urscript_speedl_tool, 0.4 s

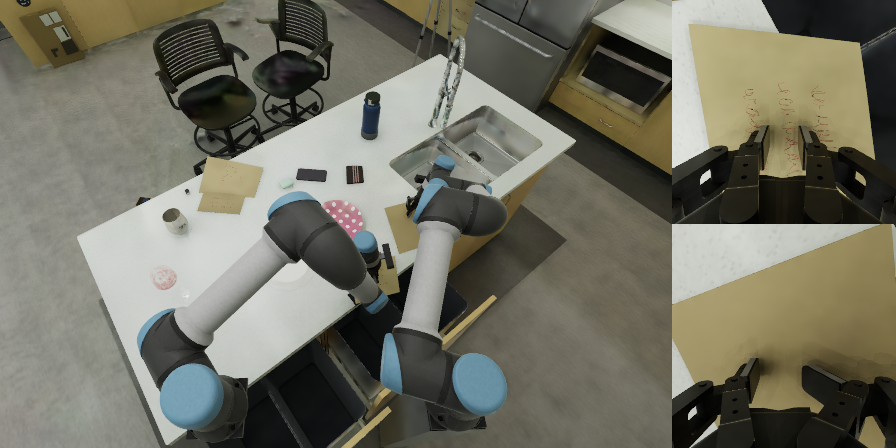R 342 1322 912, -27 94 -20, 96 28 -1, 40. L 148 1312 614, 20 98 3, 13 1 -99, 26. Camera 1338, 0 84 55, 100 0 0

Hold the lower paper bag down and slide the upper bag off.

speedl(in_tool([-0.013, 0.006, -0.019, 0.00, -0.01, 0.00]), a=5) # right
rq_move(136) # right
speedl(in_tool([0.002, -0.002, -0.016, 0.00, 0.00, 0.00]), a=5) # left
rq_move(178) # left
